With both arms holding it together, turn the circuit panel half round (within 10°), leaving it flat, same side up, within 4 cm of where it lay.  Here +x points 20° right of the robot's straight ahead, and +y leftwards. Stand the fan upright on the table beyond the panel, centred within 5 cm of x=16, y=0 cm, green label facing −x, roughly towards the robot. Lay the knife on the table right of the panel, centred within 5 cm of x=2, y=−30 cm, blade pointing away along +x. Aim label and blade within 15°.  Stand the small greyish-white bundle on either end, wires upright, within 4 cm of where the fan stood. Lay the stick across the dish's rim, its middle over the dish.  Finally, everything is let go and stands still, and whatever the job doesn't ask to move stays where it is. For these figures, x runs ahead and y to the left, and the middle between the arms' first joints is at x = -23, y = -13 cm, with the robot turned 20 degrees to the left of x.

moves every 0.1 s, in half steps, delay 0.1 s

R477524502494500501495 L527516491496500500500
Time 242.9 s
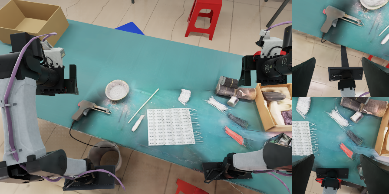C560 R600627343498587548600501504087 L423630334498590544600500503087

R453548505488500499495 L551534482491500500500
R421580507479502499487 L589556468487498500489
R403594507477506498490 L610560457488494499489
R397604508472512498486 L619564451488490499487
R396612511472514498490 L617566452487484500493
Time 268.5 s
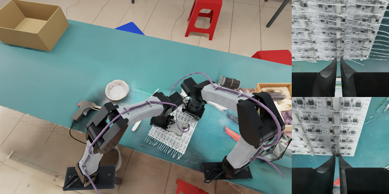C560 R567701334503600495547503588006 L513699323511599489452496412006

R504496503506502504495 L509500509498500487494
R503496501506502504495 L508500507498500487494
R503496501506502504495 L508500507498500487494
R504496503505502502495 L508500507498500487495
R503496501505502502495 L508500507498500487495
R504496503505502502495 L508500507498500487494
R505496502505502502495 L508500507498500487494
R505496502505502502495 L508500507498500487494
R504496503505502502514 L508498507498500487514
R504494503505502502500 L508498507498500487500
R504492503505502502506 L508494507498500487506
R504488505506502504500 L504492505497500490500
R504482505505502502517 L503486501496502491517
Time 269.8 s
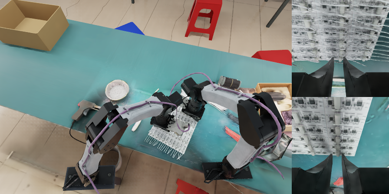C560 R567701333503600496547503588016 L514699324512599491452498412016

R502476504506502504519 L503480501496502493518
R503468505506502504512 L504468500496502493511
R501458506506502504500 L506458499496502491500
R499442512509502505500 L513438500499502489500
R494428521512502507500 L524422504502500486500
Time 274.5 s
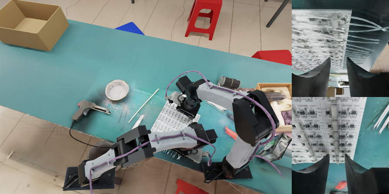C560 R560701337501600499550500587029 L527700302480598510452499412030

R504508498 L495506504
R504508498 L495506504
R504508498 L495506504
R504508498 L496506502
R504504498 L496504500
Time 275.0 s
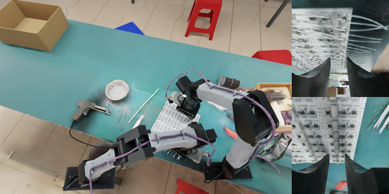C560 R560701337501600499550500587029 L527700302480598510450499413029

R504502498 L496500500
R504502498497500499490 L496500500499500503488
R502502499497500499490 L496502502499500503488
R502502499497500499486 L499502498498500501485
R501502497497500499491 L501502497500500500492
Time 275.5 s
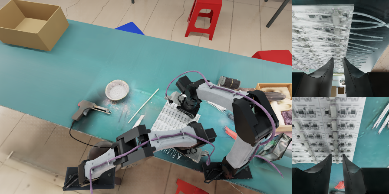C560 R561701337501600500550500587018 L526700303480597510450499413016

R499504498498500501492 L502502495500500500493
R499504498 L503502496
R498504496496500502491 L503502496500500500492
R501504497497500499494 L503502496500500500494
R502504499497500499495 L503502496500500500494
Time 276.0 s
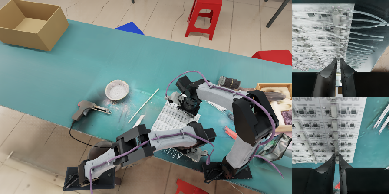C560 R561701337501600499550500587006 L526700303479597510450498413006

R500504500498500501495 L503502496500500500495
R500504500498500501495 L503502496
R500504500 L503502496
L503502496
R500504500 L503502496
R500504500 L501502497
R500504500 L502502499
R500490500 L502488499
R500474500 L502474499
R499466503 L504466500
R496458506 L505460502
R500460504506508504495 L499464507504508498494
R502464499506516504495 L495468512504514498494
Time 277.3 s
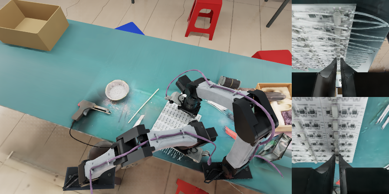C560 R561699336503600496550502587006 L526698302479597508450496413006

R509466487508530503495 L486472516503528496494
R514466478509542505495 L478472519505540496494
R516468470511548504495 L473472522505548497494
R516470468512550505495 L475472526504552498494
R513474467512552505495 L476474529504552498494
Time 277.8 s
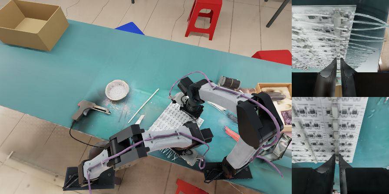C560 R563698330504600494565502576006 L523697303482598511435496424006

R511474468511552504495 L476474532504552498494
R507476468512552505495 L474474537504552500494
R505478469512552505495 L475474539503554501494
R503478470511554504495 L477476540503554501494
R499480471512552503495 L477478540503554501494
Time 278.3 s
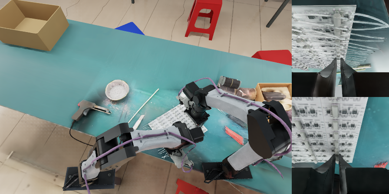C560 R565697320503600493585501552006 L518697308487598515414497448006

R497480470512552503495 L480478541503554501494
R494482470512552501495 L479478539503552501494
R490482471512554501495 L479478539503552501494
R486484471512554501495 L481478538503552501495
R489484477512546501495 L484480532503546501494
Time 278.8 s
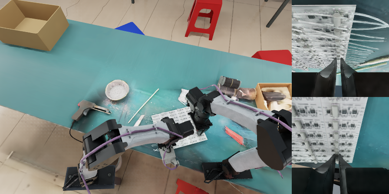C560 R564696312501600492598500522006 L516696315494598518402498478006

R490486485511538499495 L486482527501538502494
R496498495511526499495 L488494517501524502495
R502508504511516499495 L491502509501514502495
R505510506512510497495 L492506502501508502495
R507506510512506497495 L494504501
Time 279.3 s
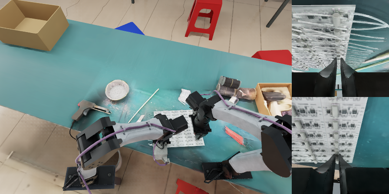C560 R562697308499600493600501505006 L515697319497598519400497496006

R510508511511506495495 L494506501
R511510513511504495495 L495510503
R511510514511504495495 L495510503
R511512513509504496495 L494512501
R510512511508504494495 L495514498
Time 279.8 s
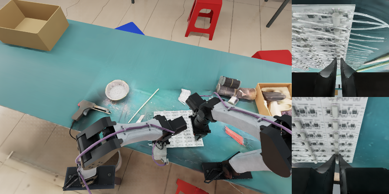C560 R561699308498600494600502504006 L514699319497598521400498497006

R512510510508504494495 L495514498
R511508508506504495495 L496512495
R512506507506504495495 L496510495
R512504507506504495495 L496510495
R512504507506504495495 L496510495
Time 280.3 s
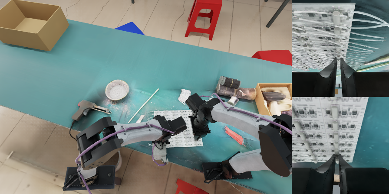C560 R561700308498600495600502504006 L514699320497598522400498497006

R512502507506504495495 L496510495
R511502508506504495495 L496508495
R510500506506502495495 L496508495
R510498506505502496495 L496506495
R509498505505502496495 L496506495
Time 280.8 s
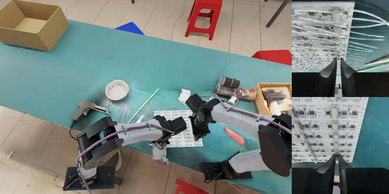C560 R561701308499600495600502503006 L515699320498598521400498497006

R507498505505502496495 L497506495
R507498505505500496495 L497504495
R507498505505500496495 L497504495
R507498505505502496495 L498504496
R507498505505502496495 L498504496
R507498505505502496495 L498502496
R507498505 L498502496
R507498505
R507498505
R507498505
R507498505
R507498505
R507496505505502496514 L497500499500500500514
R507496505 L497498499
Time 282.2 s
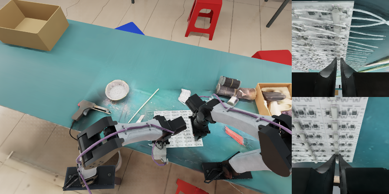C560 R562701308499600496600501503007 L515700320498598520400498497007

R505492506504500498506 L498494501502500499506
R498490501 L499492503
R496484500500496504517 L499486503502498499516
R496478502500496504519 L502480504502498499519
R492468502501496506511 L506468504502500495511
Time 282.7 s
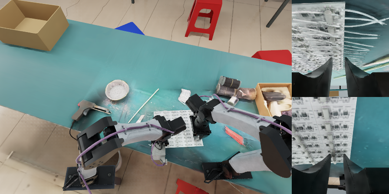C560 R564700309504600498600496501028 L513700319495598520400495498028

R485460505500496509500 L516458506502500490500
R482446513501496511500 L520440508504500489500
R478434519504496513500 L526422516506500486500
R518430536511506514505 L527418538505472482500
R558430550518514514505 L529418555506444479500
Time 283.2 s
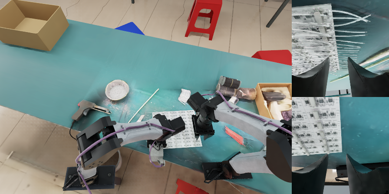C560 R566694308506600496600494500035 L509698316488598513401488498034

R594432561520520510509 L523434571504418476500
R609436565522518509506 L514462573499404480500
R619438562523514507509 L503478570495396480500
R623438560522512505507 L505476569497394479500
R627434545523512502510 L505472569499394476500
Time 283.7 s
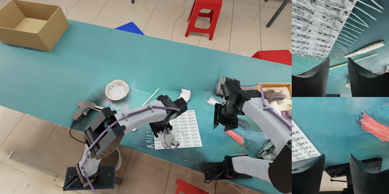C560 R590684317506600506596496473048 L508691326488599501414491451034

R628432531525514501507 L506472568501394475500
R625430501526516498511 L504474567501394475500
R621426479530518497508 L504476567501394475500
R610424456530518494511 L504476567505394473500
R601424442532516493507 L504476567505394473500
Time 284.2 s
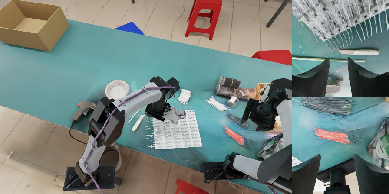C560 R620674315515598514585495448064 L505690337501600492461493408034

R591426431531514491511 L503474570509392473500
R589426428531512490507 L505474573512392474500
R573452444529504490508 L503472574515392475500
R561478461526496490500 L500470573517392476500
R533502495521486492500 L497470571518392478500
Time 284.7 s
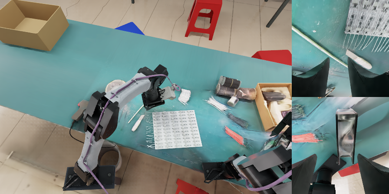C560 R640665295527594519568496426079 L503690348517599500524496403034

R509520514517482498500 L489468568519392480500
R492518524514482502500 L488476562521406483500
R493504523514484502500 L488482557523422489500
R496492524513486500500 L491486545523446493500
R496490524513488500500 L494488538522466496500
